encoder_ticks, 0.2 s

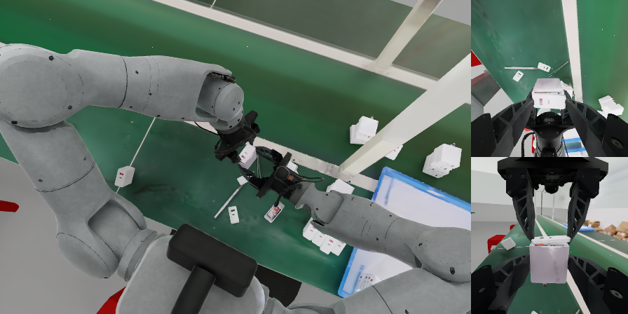R joints -167 51 120 -116 71 -45 -3, 324 58 169, 17 98 -13, 99 -16 3, 55. L joints 120 63 -117 -118 101 -15 40, 326 68 211, -2 -31 -95, 98 -18 4, 49. Camera 79 -28 1014, 26 14 -95, 46 -89 0
146,2631,3409,731,2852,1539,2019,55,3412,2762,719,705,3199,1872,2500,49

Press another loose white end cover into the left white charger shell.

146,2631,3409,731,2852,1539,2019,15,3413,2764,721,704,3198,1872,2501,39
